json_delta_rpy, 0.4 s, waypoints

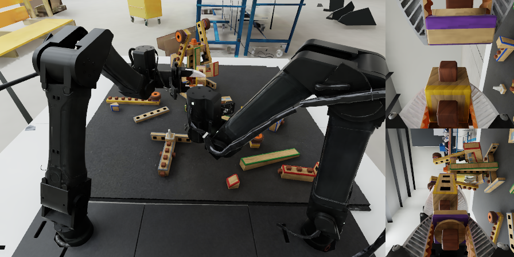R 334 -8 233, 100 -2 -2, -2 -2 -100, 31. L 404 -9 239, -2 -100 -1, -1 1 -100, 31. Camera -218 11 557, 77 0 -64, 1 -100 1

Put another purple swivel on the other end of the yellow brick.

{"right": {"position": {"x": 1.9, "y": -1.5, "z": 6.0}, "rotation": {"roll": 0.4, "pitch": -0.5, "yaw": -0.8}, "grip": 0.21}, "left": {"position": {"x": 1.2, "y": -0.4, "z": 1.2}, "rotation": {"roll": 0.0, "pitch": -0.1, "yaw": 0.0}, "grip": 0.21}}
